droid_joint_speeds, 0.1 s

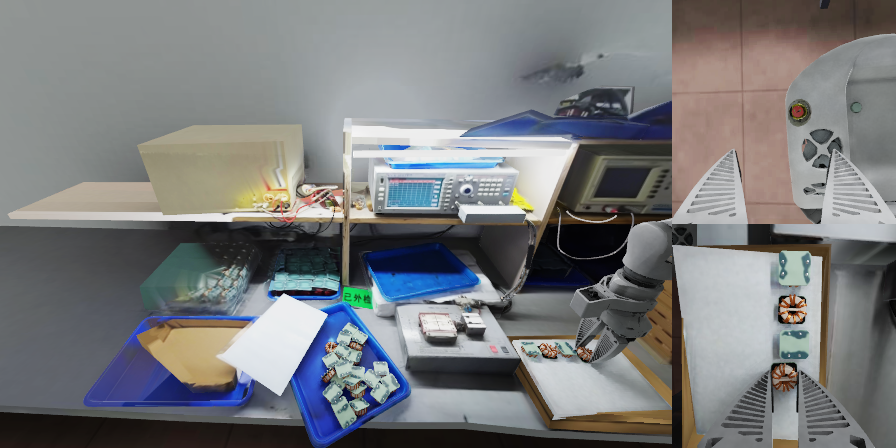R joints 58 -64 -152 -58 21 16 54, 474 -599 71, 2 -5 -100, 100 0 2, 32. L joints 99 5 -1 -118 0 63 -1, 88 273 -229, 10 5 -99, -7 -100 -6, 119. Base. Camera 46 25 676, 87 0 -49, 0 -100 0

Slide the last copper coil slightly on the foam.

[-0.03, 0.01, 0.01, 0.04, 0.05, 0.05, 0.01, 0.79, 0.00, 0.00, 0.00, 0.00, 0.00, 0.00, 0.00, 0.01, 0.000, 0.000, 0.00]
